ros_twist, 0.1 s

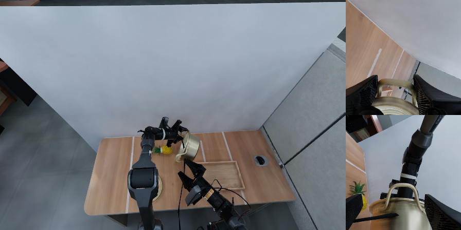R 219 6 223, 74 68 5, 21 -30 93, 89. L 440 -10 175, 36 -77 -52, 41 -37 83, 52. Camera -72 59 936, 65 -1 -76, -3 -100 -1

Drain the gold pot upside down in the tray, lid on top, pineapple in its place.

right_twist: {linear: {x: 0.018, y: -0.007, z: 0.019}, angular: {x: 0.03, y: 0.01, z: 0.03}}
right_gripper: {position: 0.090}
left_twist: {linear: {x: -0.008, y: -0.008, z: -0.004}, angular: {x: -0.03, y: 0.03, z: 0.02}}
left_gripper: {position: 0.035}
